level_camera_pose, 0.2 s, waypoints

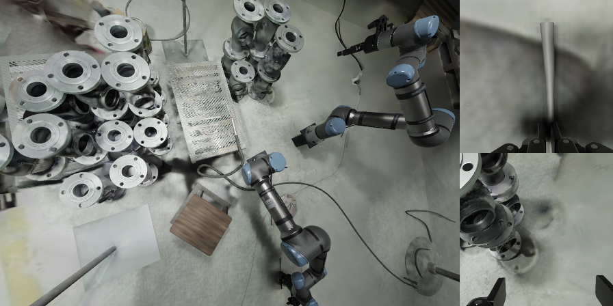R 785 578 701, -23 88 41, 88 1 48, 88. L 672 1159 -715, -1 100 1, -100 -1 0, 9. Camera 1172, 22 96 17, 97 -22 0
R696644425477588541588501548088 L668790071499600501400499500009

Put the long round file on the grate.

L668789071500600501400500500000
